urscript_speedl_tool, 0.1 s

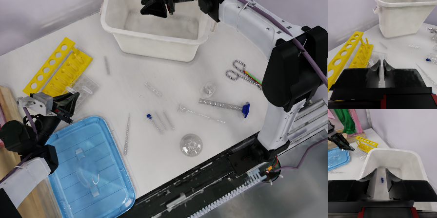R -61 525 421, -98 18 2, 3 2 100, 27. L -298 650 190, 43 10 90, 90 -2 -43, 10. Camera 741, -1 98 21, 100 1 0

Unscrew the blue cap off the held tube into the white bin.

speedl(in_tool([0.000, 0.000, 0.000, 0.00, 0.00, 0.00]), a=5) # right
rq_move(165) # right
speedl(in_tool([-0.025, 0.002, 0.006, 0.00, 0.00, 0.00]), a=5) # left
rq_move(255) # left
